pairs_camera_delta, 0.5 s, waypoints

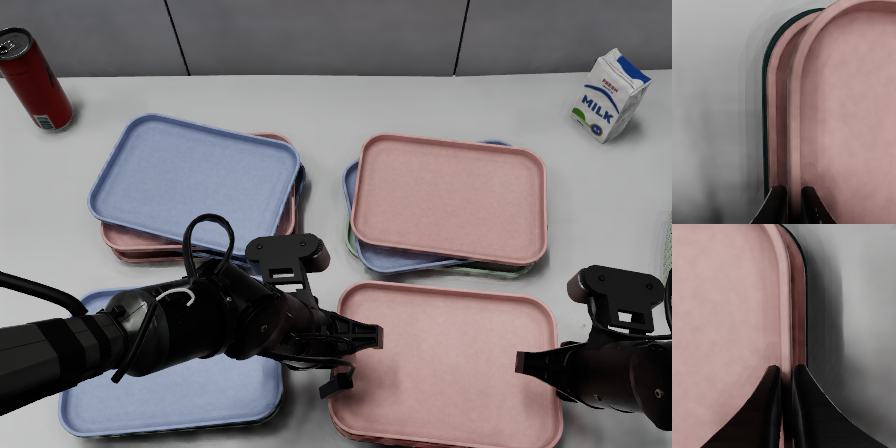R 231 149 665, -12 17 98, 98 17 9, 5. L -3 131 683, 33 32 89, 94 -7 -33, 4. Camera 724, -1 -50 -87

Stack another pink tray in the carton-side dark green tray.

R: position x=+2 y=+4 z=+2 rotation rx=-0.4 ry=+0.2 rz=-0.3 grip=-5 | L: position x=+2 y=+1 z=+1 rotation rx=-0.5 ry=-0.1 rz=-0.3 grip=-4
